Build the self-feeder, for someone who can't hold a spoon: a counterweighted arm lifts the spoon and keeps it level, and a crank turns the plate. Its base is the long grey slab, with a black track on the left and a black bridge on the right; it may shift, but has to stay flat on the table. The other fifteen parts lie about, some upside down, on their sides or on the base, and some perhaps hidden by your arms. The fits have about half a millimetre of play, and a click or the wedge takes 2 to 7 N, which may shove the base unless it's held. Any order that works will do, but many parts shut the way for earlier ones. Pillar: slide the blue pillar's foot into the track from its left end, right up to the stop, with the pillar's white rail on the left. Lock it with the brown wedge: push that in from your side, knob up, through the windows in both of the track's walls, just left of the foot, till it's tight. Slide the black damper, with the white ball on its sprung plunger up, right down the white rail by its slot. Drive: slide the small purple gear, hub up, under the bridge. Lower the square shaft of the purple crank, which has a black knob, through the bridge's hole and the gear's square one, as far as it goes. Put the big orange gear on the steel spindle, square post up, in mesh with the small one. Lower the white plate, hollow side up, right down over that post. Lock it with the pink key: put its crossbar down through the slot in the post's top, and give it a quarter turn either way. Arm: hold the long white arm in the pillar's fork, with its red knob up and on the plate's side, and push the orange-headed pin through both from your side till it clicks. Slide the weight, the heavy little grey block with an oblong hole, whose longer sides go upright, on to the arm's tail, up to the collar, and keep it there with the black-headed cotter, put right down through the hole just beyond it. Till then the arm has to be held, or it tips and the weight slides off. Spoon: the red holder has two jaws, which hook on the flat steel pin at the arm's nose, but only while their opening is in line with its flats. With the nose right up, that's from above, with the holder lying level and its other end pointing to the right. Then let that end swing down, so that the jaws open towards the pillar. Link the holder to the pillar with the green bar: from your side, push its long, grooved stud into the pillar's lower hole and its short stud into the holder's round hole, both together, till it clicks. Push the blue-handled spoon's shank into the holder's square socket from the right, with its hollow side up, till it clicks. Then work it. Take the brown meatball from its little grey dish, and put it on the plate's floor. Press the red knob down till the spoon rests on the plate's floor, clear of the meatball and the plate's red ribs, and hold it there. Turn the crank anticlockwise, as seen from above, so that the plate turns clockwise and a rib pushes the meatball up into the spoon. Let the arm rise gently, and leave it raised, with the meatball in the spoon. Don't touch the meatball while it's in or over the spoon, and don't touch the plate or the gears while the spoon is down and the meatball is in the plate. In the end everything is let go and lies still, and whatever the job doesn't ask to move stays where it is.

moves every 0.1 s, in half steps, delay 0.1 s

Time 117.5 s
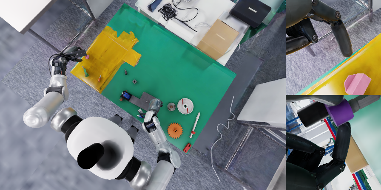C583 R527754263564576506498493600019e539710179 L377760363538592500481507402054e365713278

hold
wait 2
R500508500500496500500
R499518498501492502500
R500518497
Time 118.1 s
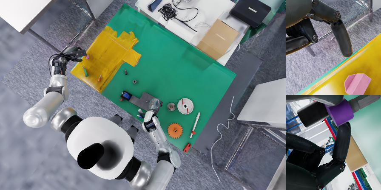C583 R527754263564577508496492600019e539710179 L377760363538592500481507402054e365713278

R503514498
R502512499
R499512498
R499512498
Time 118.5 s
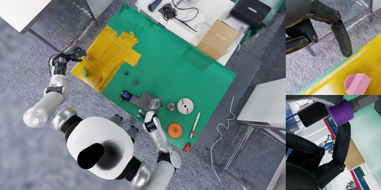C583 R527757263564577509495492600019e540710178 L377760363538592500481507402054e365713278

R499514498
R499514498
R497514500
R500510500
